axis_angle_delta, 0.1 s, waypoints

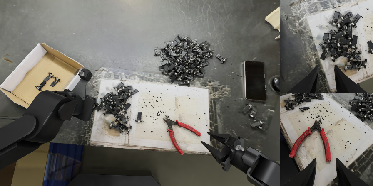R 420 -385 51, 51 62 -60, 77 -64 0, 36. L 521 9 87, 24 -21 -95, -35 -93 12, 29. Camera 408 -160 600, 29 1 -96, 3 -100 -1

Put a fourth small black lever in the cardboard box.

right position: 0.0 0.0 0.0; rotation: 0.74 0.56 0.37 0.5; gripper: 3.6
left position: -1.0 -1.9 -0.1; rotation: 0.47 0.11 -0.87 1.6; gripper: 3.0
